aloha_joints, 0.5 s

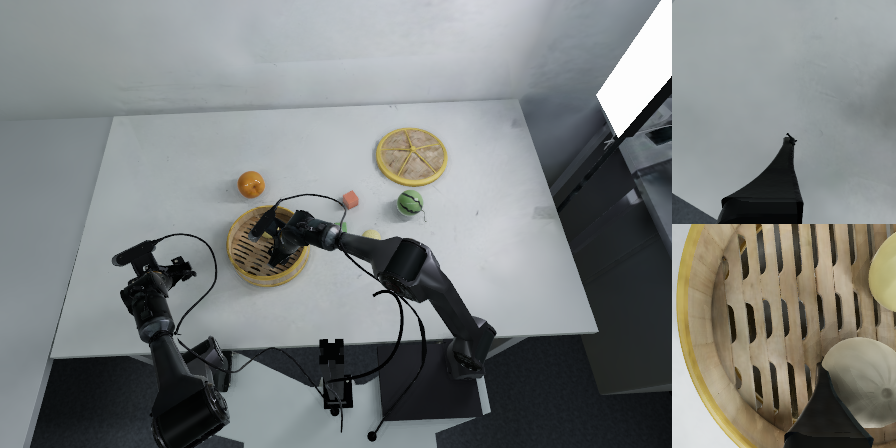R joints 57 127 -100 0 47 0, 290 136 56, 19 29 -94, 83 -56 -1, 42. L joints 31 50 -31 -5 43 5, 195 401 151, 47 24 -85, 45 -89 0, 75. Camera -163 -1 1053, 46 -1 -89, -5 -100 -1
[0.536, 0.870, -0.544, -0.083, 0.747, 0.095, 0.75, 0.992, 2.223, -1.754, -0.002, 0.819, 0.003, 0.42]

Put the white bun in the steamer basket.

[0.536, 0.870, -0.544, -0.083, 0.747, 0.095, 0.76, 0.991, 2.232, -1.739, -0.006, 0.796, 0.003, 0.73]
